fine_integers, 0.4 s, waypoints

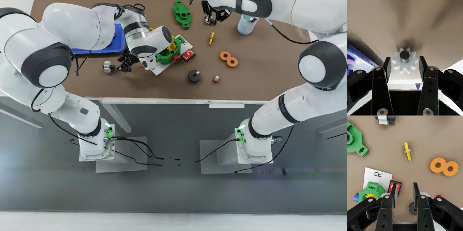R 447 -168 197, 3 2 -100, -52 -85 -3, 30. L 294 279 58, 2 72 -69, -100 3 0, 46. Camera -281 14 1001, 31 -1 -95, 1 -100 1
44672,-16827,19658,-29958,8492,-361,3026,29382,27887,5798,-17142,17741,7306,4614

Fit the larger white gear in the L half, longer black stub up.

44673,-16831,19645,-29961,8489,-355,3096,29532,31260,2908,-17100,17750,7270,4589
